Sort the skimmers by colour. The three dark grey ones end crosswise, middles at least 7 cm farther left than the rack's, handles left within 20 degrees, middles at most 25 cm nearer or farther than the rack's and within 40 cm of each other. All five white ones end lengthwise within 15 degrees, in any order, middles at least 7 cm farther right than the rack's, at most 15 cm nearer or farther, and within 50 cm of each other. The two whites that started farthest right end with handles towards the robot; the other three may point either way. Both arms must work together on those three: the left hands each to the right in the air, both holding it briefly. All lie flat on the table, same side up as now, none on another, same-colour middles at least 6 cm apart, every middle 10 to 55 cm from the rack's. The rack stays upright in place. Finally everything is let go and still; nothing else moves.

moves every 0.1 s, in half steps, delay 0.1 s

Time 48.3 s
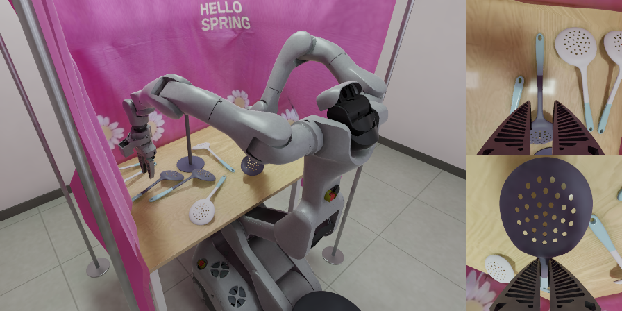C534 R524705553504585553400505499014e570574533 L407700501494600508427490568042e467574443

R468474486481470494490
R463478485480468496490
R463480485481468497490
R465482483483468499490
R465484483483468499490
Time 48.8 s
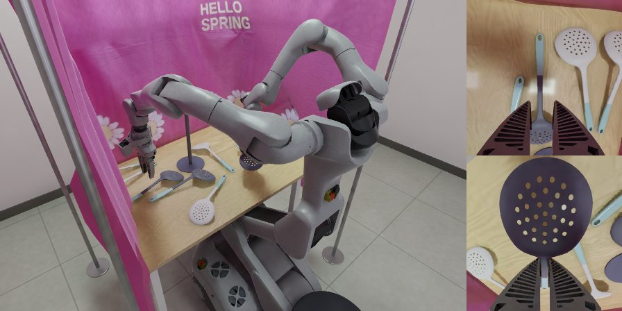C534 R515700546495593538405506471014e580565535 L407700501494600508427490568042e467574443

R462486483482466500490
R463488482483466501490e533512520
R466490481485466503490e529516522
R464494477483466504490
R463494476483466504490
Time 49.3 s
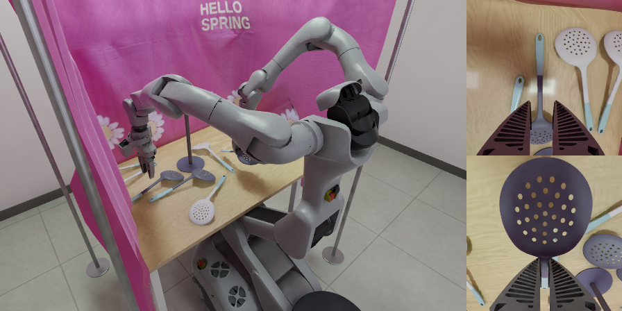C534 R506697541485597520419499442014e587566539 L407700501494600508427490568042e467574443

R462494473485466505490
R461496472486464507490
R461498469488464508490
R459500468489464509490
R459502465492464509490
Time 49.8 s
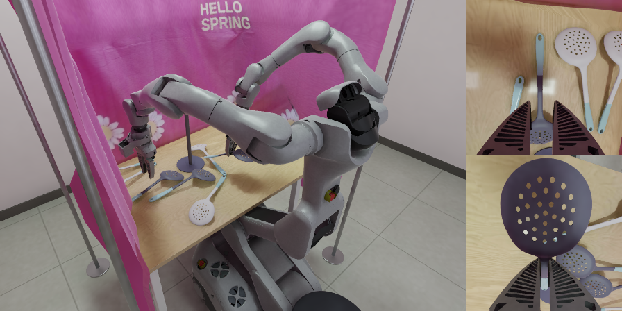C534 R495695533475597502442486420014e587570541 L407700501494600508427490568042e467574443

R457504464492464509490
R456504460494464510490e481544507
R453508457495464512490e479546506
R454512455495466512490
R452512451498466512490
